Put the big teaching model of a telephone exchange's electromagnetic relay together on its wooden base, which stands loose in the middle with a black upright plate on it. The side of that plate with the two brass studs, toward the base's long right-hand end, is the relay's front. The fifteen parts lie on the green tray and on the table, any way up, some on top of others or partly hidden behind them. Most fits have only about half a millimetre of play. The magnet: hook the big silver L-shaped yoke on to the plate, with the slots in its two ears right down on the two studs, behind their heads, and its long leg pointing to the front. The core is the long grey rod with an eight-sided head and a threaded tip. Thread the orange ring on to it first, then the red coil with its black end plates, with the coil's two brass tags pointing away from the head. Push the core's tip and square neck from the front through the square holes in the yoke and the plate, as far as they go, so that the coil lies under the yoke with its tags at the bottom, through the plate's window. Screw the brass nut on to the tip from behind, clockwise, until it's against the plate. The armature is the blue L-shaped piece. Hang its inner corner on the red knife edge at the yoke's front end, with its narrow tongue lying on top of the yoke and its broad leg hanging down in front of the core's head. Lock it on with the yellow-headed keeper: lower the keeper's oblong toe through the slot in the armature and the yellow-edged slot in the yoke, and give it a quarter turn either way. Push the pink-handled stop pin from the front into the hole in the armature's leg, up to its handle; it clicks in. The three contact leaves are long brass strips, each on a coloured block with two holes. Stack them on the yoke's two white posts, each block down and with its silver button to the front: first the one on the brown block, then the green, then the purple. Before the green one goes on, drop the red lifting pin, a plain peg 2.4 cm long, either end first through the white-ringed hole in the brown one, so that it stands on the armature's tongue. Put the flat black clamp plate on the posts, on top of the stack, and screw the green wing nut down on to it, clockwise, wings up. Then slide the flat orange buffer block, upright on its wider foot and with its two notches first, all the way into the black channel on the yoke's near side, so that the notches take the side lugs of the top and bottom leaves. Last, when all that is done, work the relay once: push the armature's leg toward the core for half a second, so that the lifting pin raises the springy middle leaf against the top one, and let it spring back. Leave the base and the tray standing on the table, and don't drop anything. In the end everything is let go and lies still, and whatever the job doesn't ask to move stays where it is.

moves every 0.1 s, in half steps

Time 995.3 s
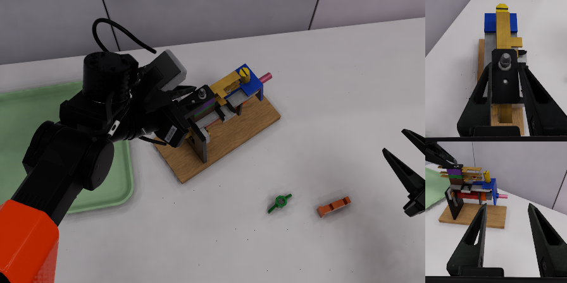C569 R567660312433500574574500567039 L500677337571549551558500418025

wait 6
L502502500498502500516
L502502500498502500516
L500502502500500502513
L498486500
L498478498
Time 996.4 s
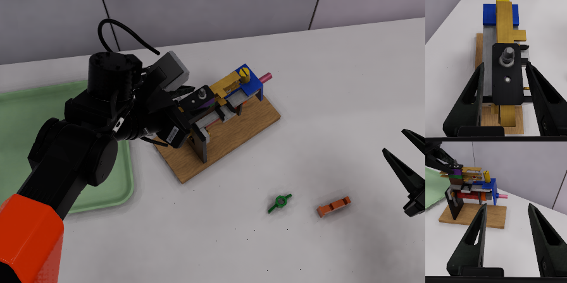C569 R567660312433500574574500567039 L500681337570552549558498418039

L500482498
L500488500
L482480487
L463470476
L451462473
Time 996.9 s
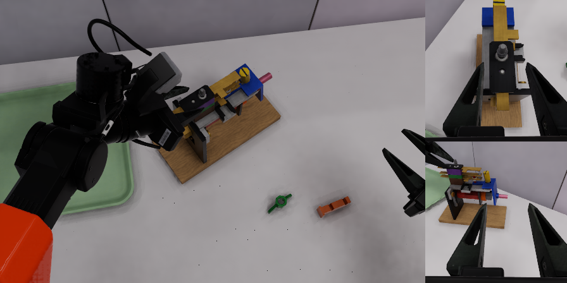C569 R567660312433500574574500567039 L497676334571551549557500418039

L450464472
L494476469498498502515
L538486465493498505515
L568490462491500509508
L552494473493502505500
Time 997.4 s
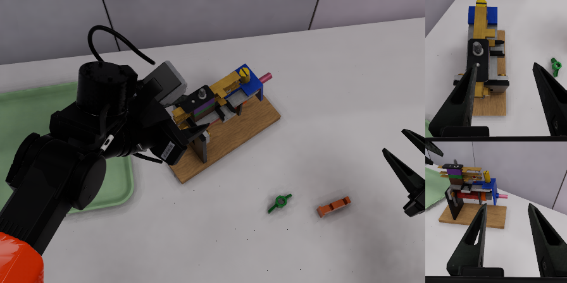C569 R567660312433500574574500567039 L500670326569555548558499418053

L550508473493502505500
L551522467491498509500
L565524455491500509500
L545516470495502505500
L537528471495502505500
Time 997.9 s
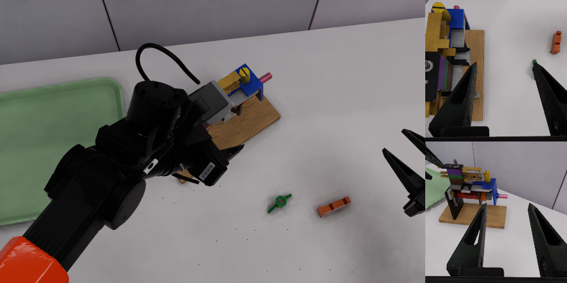C569 R567660312433500574574500567039 L512673319565561546559498419053

L535544469495498507500
L545554456493500507500
L529534470
L520538475497502504500
L520550475499498504500
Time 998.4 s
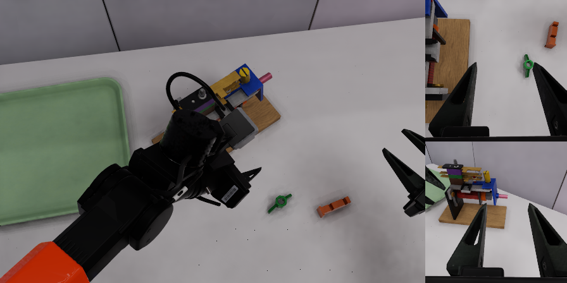C569 R567660312433500574574500567039 L519684313562565545559498420053

L526568463497500506500
L518548472
L514548476497500506500
L518556476497498506500
L521570469495500505500
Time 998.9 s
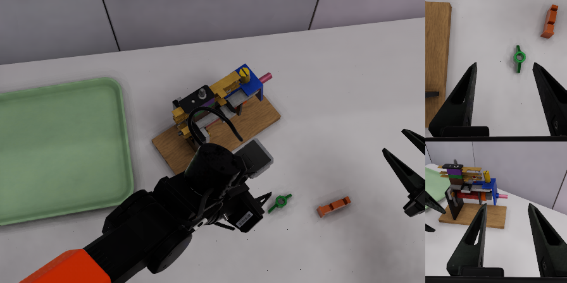C569 R567660312433500574574500567039 L524696306560567544560499420053

L516560476495500505500
L511550479497500506500
L513542482
L511540481
L508536485497500504500
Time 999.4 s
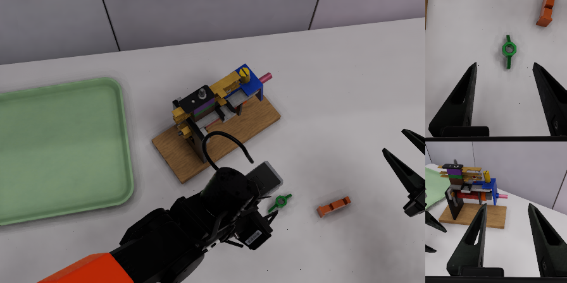C569 R567660312433500574574500567039 L527706302558569543559500420053

L506530489
L505524493
L503522492497498504500
L503520492
L505520493
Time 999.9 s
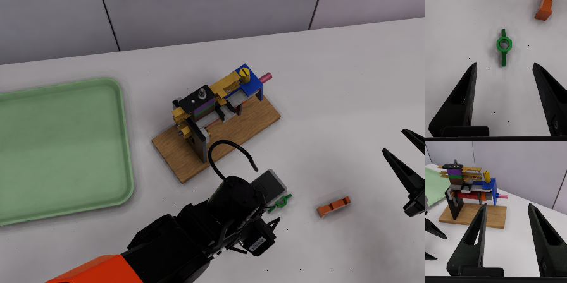C569 R567660312433500574574500567039 L528710300557570543560501420053

L503520492
L501516494
L501512496
L500508500
L500506500
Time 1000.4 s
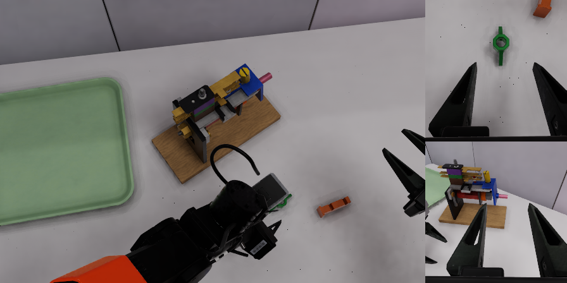C569 R567660312433500574574500567039 L529711299557570543560501420053

L498506500
L498506500
L500504500
hold
hold
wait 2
